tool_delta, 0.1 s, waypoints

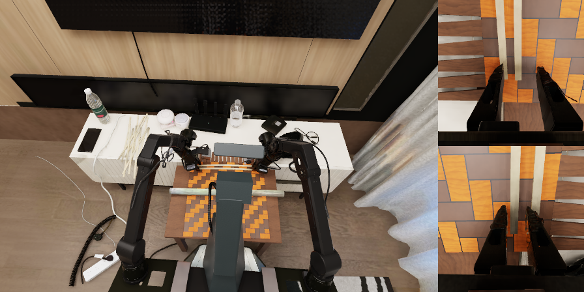R 184 1023 566, -38 93 2, 5 0 100, 16. L -92 1020 568, 39 92 0, -1 0 -100, 35. Camera 1049, 1 83 56, 100 -1 0

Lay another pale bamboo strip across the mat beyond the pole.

R508500480501501499498 L507498479501498499540
